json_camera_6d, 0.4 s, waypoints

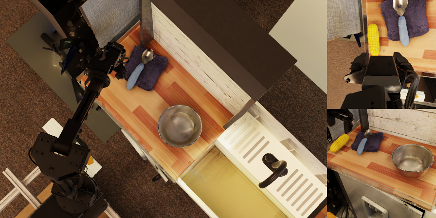R -137 -111 1097, -14 6 99, 70 71 6, 56. Camera 1163, 0 -18 -98
{"arm": {"position": [-0.137, -0.111, 1.097], "rotation": [0.699, -0.700, 0.144, 0.700, 0.712, 0.058], "gripper": 0.056}}

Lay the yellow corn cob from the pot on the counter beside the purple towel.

{"arm": {"position": [-0.133, -0.111, 1.094], "rotation": [0.709, -0.691, 0.141, 0.691, 0.721, 0.053], "gripper": 0.056}}
